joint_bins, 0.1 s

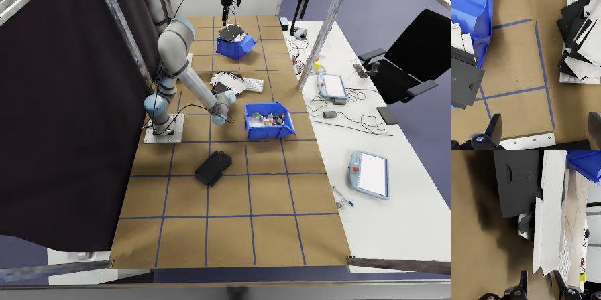R joints 77 -64 121 0 33 43, 470 -116 65, 48 75 -46, 32 34 88, 28. L joints -88 -84 -91 -100 92 12, 431 261 369, -9 3 -100, -17 -99 -2, 87. Camera 421 -1131 1018, 0 49 -87, 100 -1 -1

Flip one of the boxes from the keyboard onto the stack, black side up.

132 128 127 123 130 135 115 128 128 128 128 128 128 253
